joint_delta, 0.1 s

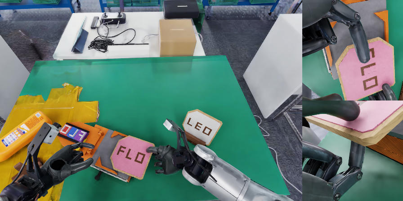R joints -33 -13 58 -75 -77 -34 39, 386 -20 90, 9 99 -9, 2 -9 -100, 9, tips 65 132 53, 53 120 138, 33 95 74, 11 104 76, -11 113 68. L joints 6 11 -9 -113 25 -7 39, 340 155 209, 17 -98 -10, -92 -19 35, 39, tips 50 -125 94, 3 -141 151, -10 -96 73, -31 -98 75, -50 -97 68. Camera 153 -23 734, 59 -2 -81, -2 -100 1

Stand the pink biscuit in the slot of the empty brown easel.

R500500500500500500500499r500500500 L529470477478517567501498m500500500
